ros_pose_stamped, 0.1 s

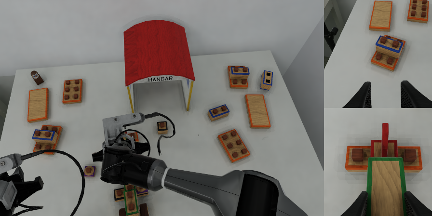R 308 116 96, 50 6 -86, 11 -99 -1, 31. L 220 343 218, 76 19 -62, 24 -97 0, 27. Camera 31 36 772, 50 -6 -86, -11 -99 0
right_pose: {position: {x: 0.3082, y: 0.1163, z: 0.0963}, orientation: {x: -0.963, y: -0.051, z: -0.263, w: 0.016}}
right_gripper: {position: 0.0313}
left_pose: {position: {x: 0.2199, y: 0.3427, z: 0.2182}, orientation: {x: -0.893, y: -0.109, z: -0.433, w: 0.051}}
left_gripper: {position: 0.0270}

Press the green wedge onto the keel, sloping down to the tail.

right_pose: {position: {x: 0.3063, y: 0.1165, z: 0.0772}, orientation: {x: -0.965, y: -0.051, z: -0.256, w: 0.012}}
right_gripper: {position: 0.0000}
left_pose: {position: {x: 0.2199, y: 0.3427, z: 0.2182}, orientation: {x: -0.893, y: -0.108, z: -0.433, w: 0.051}}
left_gripper: {position: 0.0283}
